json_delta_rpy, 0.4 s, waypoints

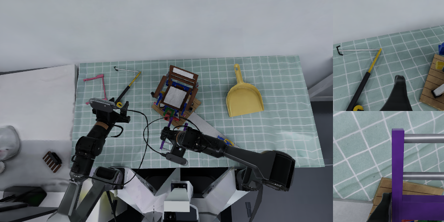R 154 17 189, 20 29 -94, 29 90 34, 80. L 275 227 301, 84 -23 -50, -27 -96 0, 54. Camera 0 -11 1062, 30 6 -95, 1 -100 -6

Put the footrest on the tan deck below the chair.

{"right": {"position": {"x": -13.2, "y": 55.2, "z": -120.3}, "rotation": {"roll": -17.2, "pitch": 2.8, "yaw": 14.7}, "grip": 0.39}}
